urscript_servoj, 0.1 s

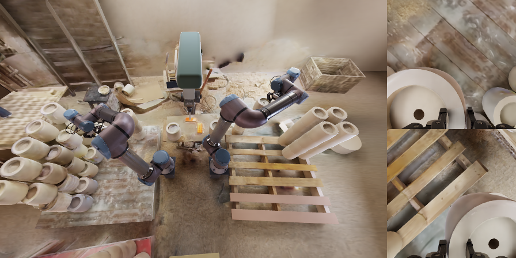R joints 32 -76 76 -89 -90 -12, 424 -663 509, -1 1 -100, 71 70 0, 25. L joints 147 -72 94 -111 -90 13, 207 801 354, 0 0 -100, -71 71 0, 26. Camera -356 -5 1403, 52 -1 -86, 0 -100 0
servoj([0.5539, -1.3283, 1.3197, -1.5463, -1.5700, -0.2154]) # right
rq_move(182) # right
servoj([2.5703, -1.2536, 1.6390, -1.9386, -1.5658, 0.2292]) # left
rq_move(180) # left

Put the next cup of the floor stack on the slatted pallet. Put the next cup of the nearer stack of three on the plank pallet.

servoj([0.5543, -1.3307, 1.3201, -1.5472, -1.5701, -0.2151]) # right
rq_move(255) # right
servoj([2.5706, -1.2555, 1.6379, -1.9390, -1.5654, 0.2293]) # left
rq_move(254) # left
